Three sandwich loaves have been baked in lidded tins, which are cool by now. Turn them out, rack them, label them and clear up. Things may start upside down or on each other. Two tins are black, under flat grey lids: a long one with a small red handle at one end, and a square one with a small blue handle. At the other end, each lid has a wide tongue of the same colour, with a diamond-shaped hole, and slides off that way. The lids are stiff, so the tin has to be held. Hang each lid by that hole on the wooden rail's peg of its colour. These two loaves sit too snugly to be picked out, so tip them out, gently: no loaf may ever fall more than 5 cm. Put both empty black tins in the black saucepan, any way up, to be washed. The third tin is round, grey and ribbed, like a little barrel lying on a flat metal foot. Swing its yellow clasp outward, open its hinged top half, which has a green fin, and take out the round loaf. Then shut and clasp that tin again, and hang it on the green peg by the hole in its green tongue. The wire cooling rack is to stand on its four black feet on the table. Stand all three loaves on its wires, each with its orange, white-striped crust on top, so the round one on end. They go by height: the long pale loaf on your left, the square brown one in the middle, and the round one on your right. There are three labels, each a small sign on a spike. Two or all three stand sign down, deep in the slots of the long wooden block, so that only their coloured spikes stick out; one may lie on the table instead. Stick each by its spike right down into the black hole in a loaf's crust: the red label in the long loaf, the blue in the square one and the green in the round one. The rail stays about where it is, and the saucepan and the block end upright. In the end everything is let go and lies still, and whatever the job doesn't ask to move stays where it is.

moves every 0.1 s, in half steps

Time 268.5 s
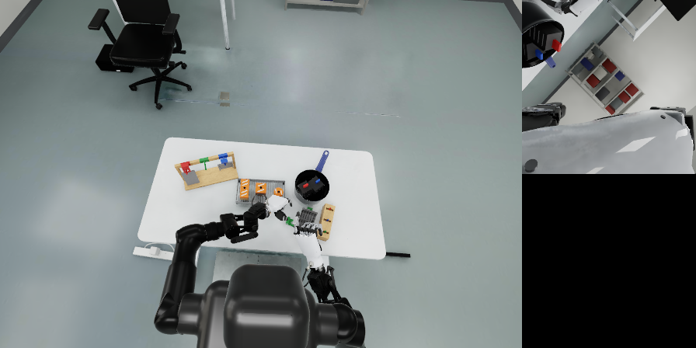C564 R545718311494527596430430515082e582747200 L537776331574561472535500594058e438722293

L509514463496500493500e495526486
L503504489
hold
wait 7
L501508501
L501514501
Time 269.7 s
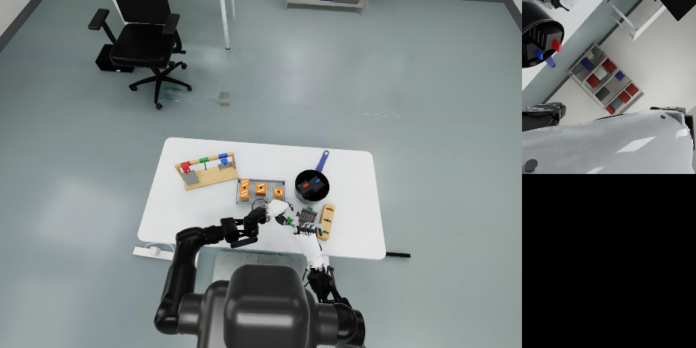C564 R545718311494527596430430515082e582747200 L538778328576559471536500593058e438725291

L499518501
L499516501
L499514501
L499514501e504490507
L499512501e503486509
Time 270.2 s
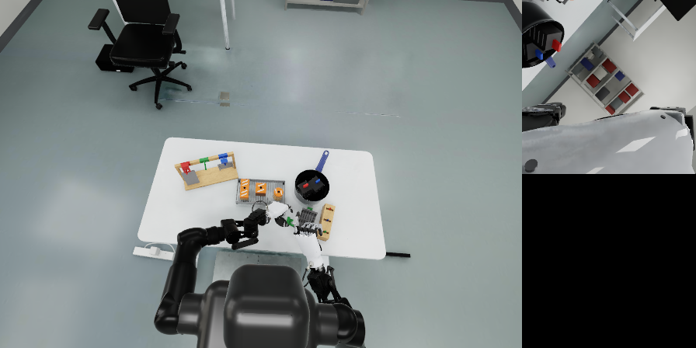C564 R545718311494527596430430515082e582747200 L538782327575559471536500593058e439726291

L498502507
L497506506
L497510503
L499512501
L499512501
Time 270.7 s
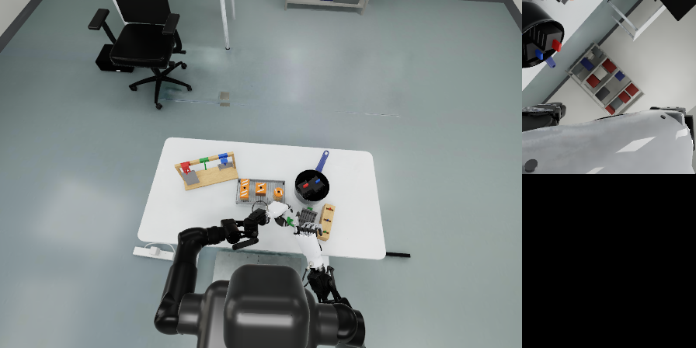C564 R545718311494527596430430515082e582747200 L538783328576559471536500593058e439725291

L497512503
L497510503e506490506
L499510501e506490506
L501504507
L499508504
